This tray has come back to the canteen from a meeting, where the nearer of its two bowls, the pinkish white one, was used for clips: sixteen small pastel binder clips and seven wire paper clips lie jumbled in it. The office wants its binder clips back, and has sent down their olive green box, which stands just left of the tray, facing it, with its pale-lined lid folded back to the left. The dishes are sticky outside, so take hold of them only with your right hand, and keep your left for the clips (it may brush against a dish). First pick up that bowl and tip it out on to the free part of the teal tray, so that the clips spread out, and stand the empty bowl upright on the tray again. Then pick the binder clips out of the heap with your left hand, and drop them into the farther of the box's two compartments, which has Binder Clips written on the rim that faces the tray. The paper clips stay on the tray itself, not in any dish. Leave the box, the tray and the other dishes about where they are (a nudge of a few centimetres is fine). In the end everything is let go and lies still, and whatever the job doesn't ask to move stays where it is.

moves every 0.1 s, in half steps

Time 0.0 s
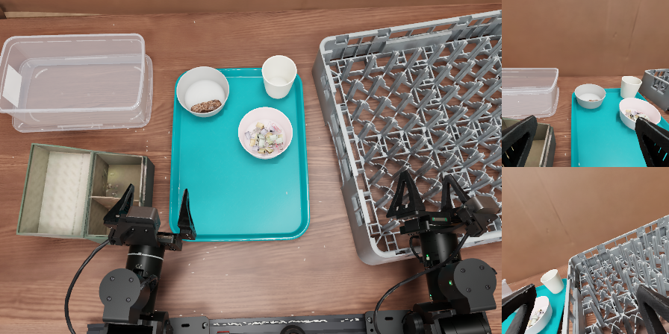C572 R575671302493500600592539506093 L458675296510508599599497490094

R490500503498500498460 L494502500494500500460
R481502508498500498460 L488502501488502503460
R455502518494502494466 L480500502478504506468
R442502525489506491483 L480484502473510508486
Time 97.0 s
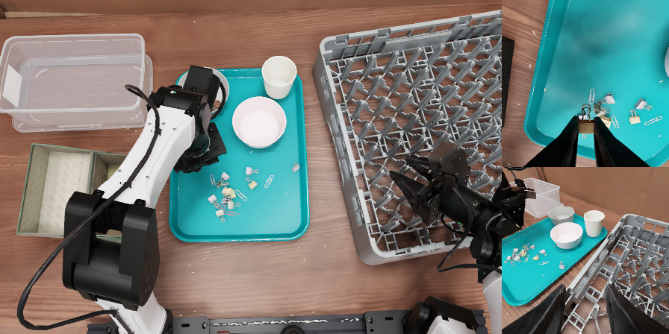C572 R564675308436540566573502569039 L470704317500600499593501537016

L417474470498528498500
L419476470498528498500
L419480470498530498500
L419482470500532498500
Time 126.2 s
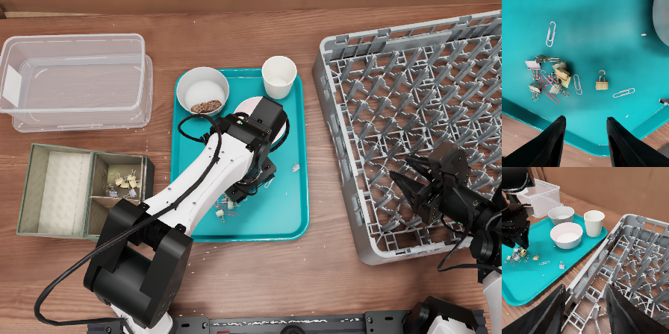C572 R564675308436540566573502569039 L496708306501600498579500561040

L530522504498490502500
L528522502498490504500
L528522504498492504500
L528522502498492504500
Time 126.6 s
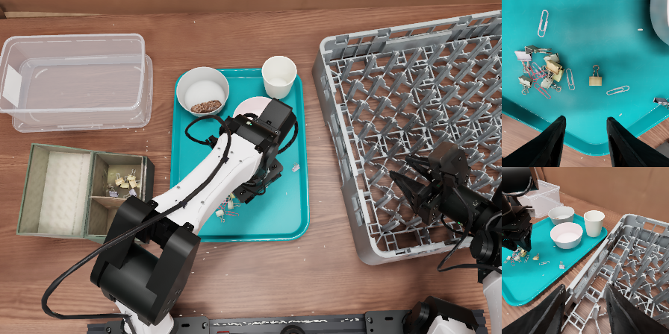C572 R564675308436540566573502569039 L499709306501600498576500565040

L522522502498494504500
L516520503
L512518503
L510518503
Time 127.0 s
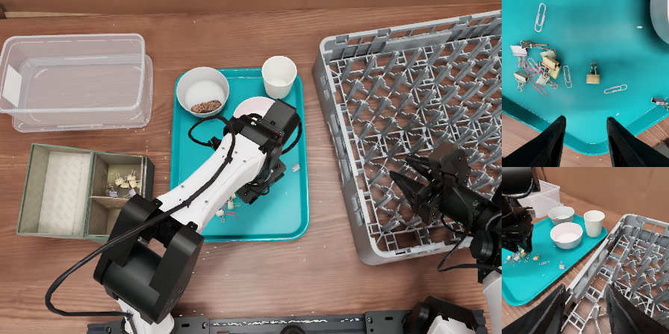C572 R564675308436540566573502569039 L500709306501600498575500566040

L510520503
L510520503
L506516502
L502508502
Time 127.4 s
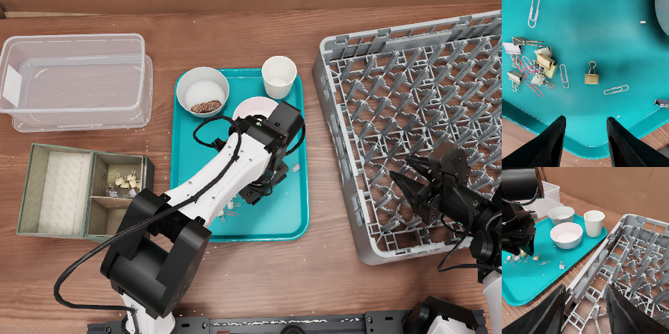C572 R564675308436540566573502569039 L501711305500600497575502566040

L500502504
hold
hold
hold
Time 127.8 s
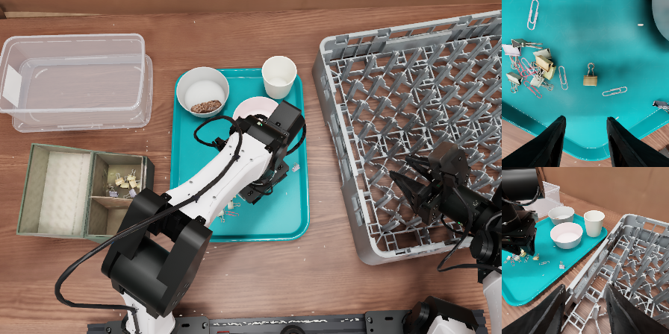C572 R564675308436540566573502569039 L501711306500600498575502566040

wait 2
L491510511500502498495
L481520520500504500495
L476534520498506500493
L471540516496506500500
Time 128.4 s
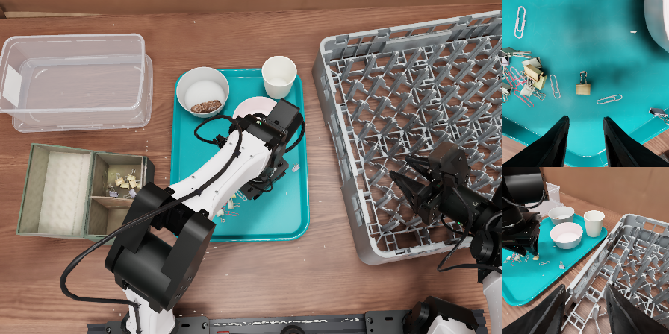C572 R564675308436540566573502569039 L501714309501600500576500565033

L471540510496506502500
L472536500494504502500
L477534490492504503500
L479534484492502505500
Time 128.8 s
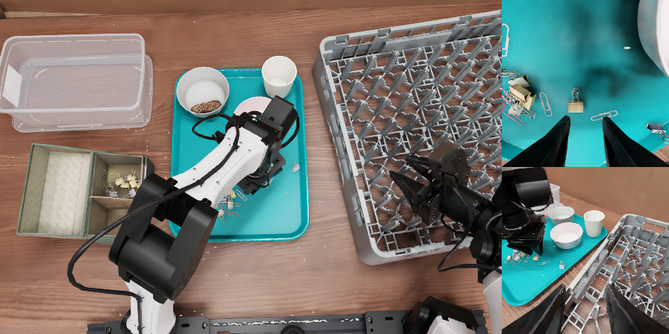C572 R564675308436540566573502569039 L500718312502600501576498564032

L482534479492502505500
L482534477492502505500
L484532477492502505500
L484532477492500505500
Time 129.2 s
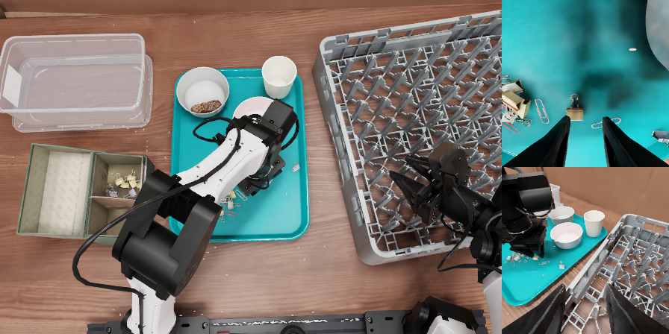C572 R564675308436540566573502569039 L500721312502600501576498564032

L484528477492500505500
L484522477492500505500
L484518477492502503500
L484516479492502503500
L484516479492502503500
L484516479492500503500
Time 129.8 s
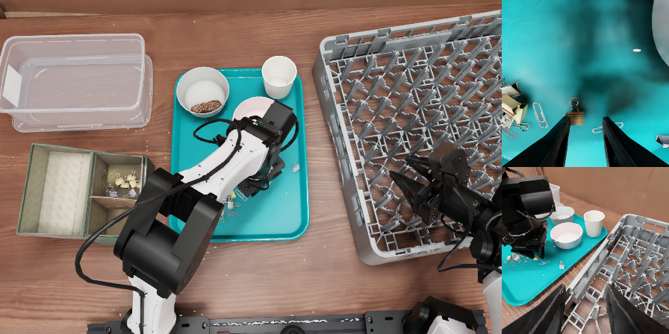C572 R564675308436540566573502569039 L500722312502600501576498564032

L484514479492500503500
L486514479492500503500
L486514479492500503500
L486514479492500503500
L486514479492500503500
L486514479492500503500
L484514479492500503500
L484514479492500503500
L486514479492500503500
L486514479492500503500
L486502481492500503500
L487488483492500503500
L487492483494500502500
L486498481
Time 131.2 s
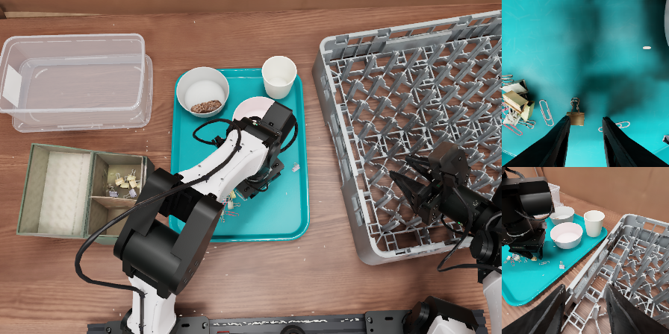C572 R564675308436540566573502569039 L499722311500600499577501564032

L491502489
L491508489
L491514491
L491514491
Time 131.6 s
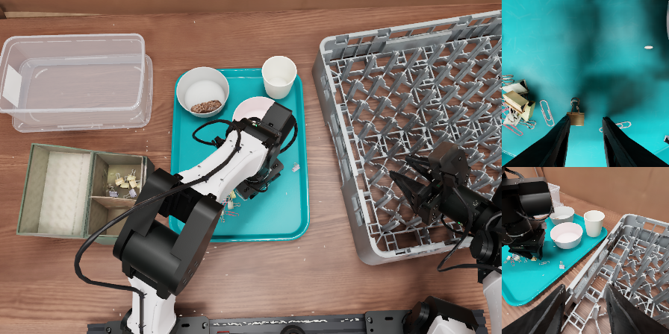C572 R564675308436540566573502569039 L499722311500600499577500564032

L491514489
L491512489
L491512489
L491512491
L491512491
L491512491
L491512491
L491512491
L491512491
L491512489
L491512489
L491512489
L491512491
L496494496
L500474502
L498470500
L500468502
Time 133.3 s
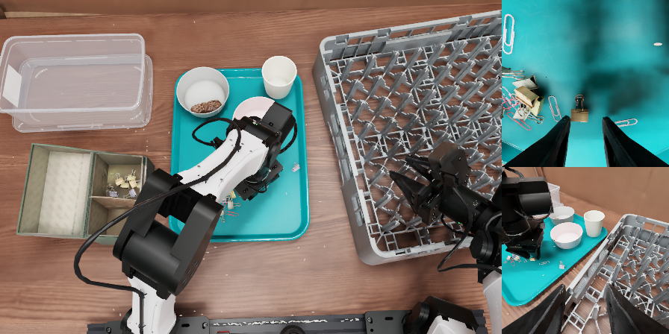C572 R564675308436540566573502569039 L498721309499600496577504564032

L496476498504500496500
L491482491506500496500
L491482489506500496500
L494486494506500496500
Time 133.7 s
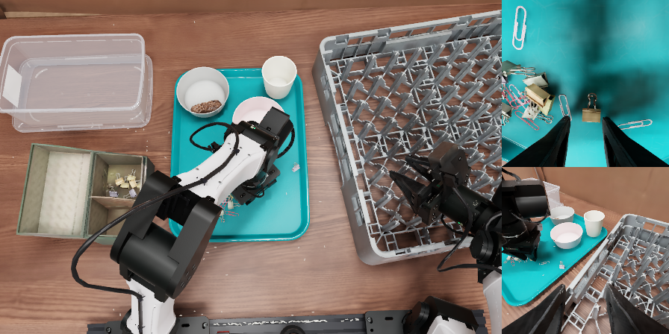C572 R564675308436540566573502569039 L497722307498600495576505564032

L500488504506500496500
L500492506506500496500
L500496506506500496500
L500500504
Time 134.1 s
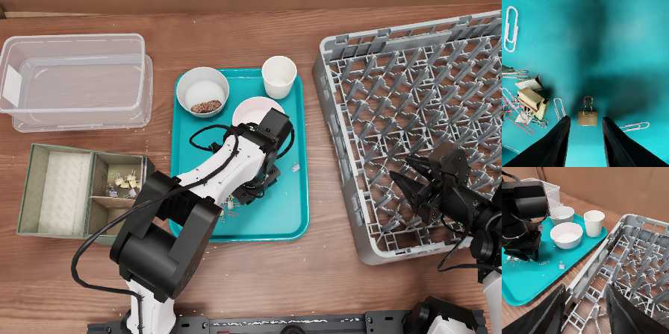C572 R564675308436540566573502569039 L497723307499600497576503564032

L498504504
L498504504
hold
L496502496
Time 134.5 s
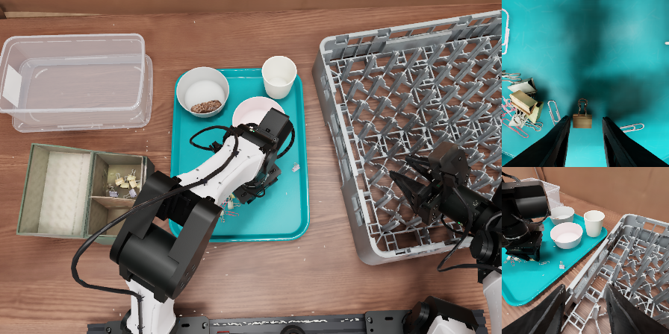C572 R564675308436540566573502569039 L498724308500600498576501564032

L496502496
L494502496
L496502498
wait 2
L500500498498502500495
L500500498498502500495
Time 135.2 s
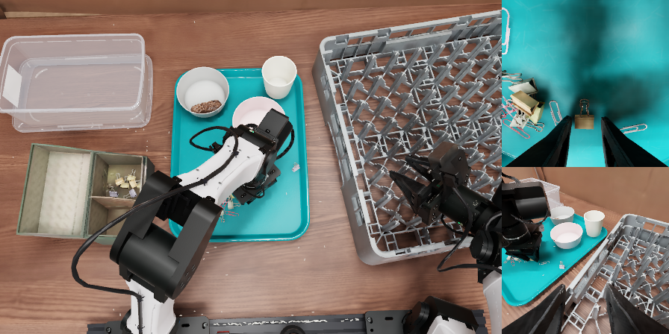C572 R564675308436540566573502569039 L498724308500600498577501564029

L500500498498500500493
L500500498498500500493
L500500498500500500493
L500500500500500500493
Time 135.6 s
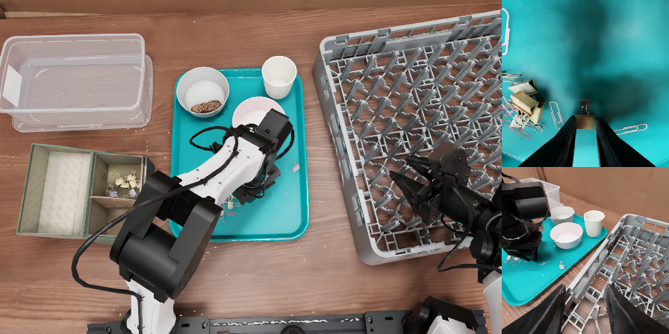C572 R564675308436540566573502569039 L498724308500600498577501564019

L500500498498500500493
L500500500500500500493
L502500502500500500494
L500500500500500500495
